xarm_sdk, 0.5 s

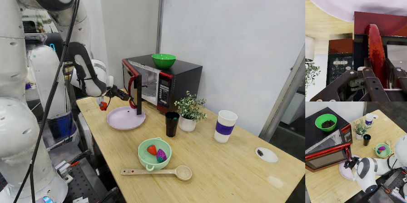R 526 226 145, 80 -17 -57, 21 98 0, 25. Camera 58 -475 598, 59 63 -50, 74 -68 1
arm.set_servo_cartesian([525.8, 225.6, 144.8, -179.7, 55.3, 168.3])
arm.set_gripper_position(243)

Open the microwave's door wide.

arm.set_servo_cartesian([445.6, 283.8, 150.6, -179.5, 59.4, 168.6])
arm.set_gripper_position(2)
